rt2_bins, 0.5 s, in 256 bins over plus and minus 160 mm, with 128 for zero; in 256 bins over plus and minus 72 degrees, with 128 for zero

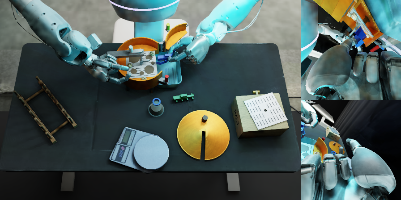R 402 -65 224, 8 99 15, -8 -14 99, 25, tips -46 -79 198, -43 -113 199, -24 -78 97, -3 -79 92, 16 -86 82. L 285 94 145, 6 -93 -36, 100 5 3, 9, tips -40 88 190, -40 106 190, -24 80 99, -4 81 93, 15 86 83. Camera 988 7 1223, -43 1 -91, 2 100 0

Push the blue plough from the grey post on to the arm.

0 102 130 134 104 73 176 168 127 130 129 127 126 129 128 128 128 128 128 128 128 128 128 125 108 115 123 131 131 255 128 128 128 128 128 128 128 128 128 128 128 128 128 128 128
